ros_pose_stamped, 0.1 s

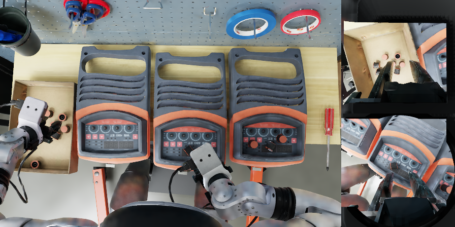R 119 -64 125, 48 29 -83, 53 -85 1, 34. L 200 335 92, 40 -14 -91, -27 -96 3, 37. Camera 153 0 855, 10 2 -99, 3 -100 -2
right_pose: {position: {x: 0.1190, y: -0.0642, z: 0.1251}, orientation: {x: -0.918, y: -0.267, z: -0.284, w: 0.075}}
right_gripper: {position: 0.0344}
left_pose: {position: {x: 0.2001, y: 0.3347, z: 0.0922}, orientation: {x: 0.967, y: -0.132, z: 0.213, w: 0.043}}
left_gripper: {position: 0.0366}

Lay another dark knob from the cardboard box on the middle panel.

right_pose: {position: {x: 0.1163, y: -0.0552, z: 0.1261}, orientation: {x: -0.918, y: -0.266, z: -0.285, w: 0.081}}
right_gripper: {position: 0.0341}
left_pose: {position: {x: 0.1983, y: 0.3451, z: 0.0839}, orientation: {x: 0.969, y: -0.128, z: 0.210, w: 0.026}}
left_gripper: {position: 0.0373}
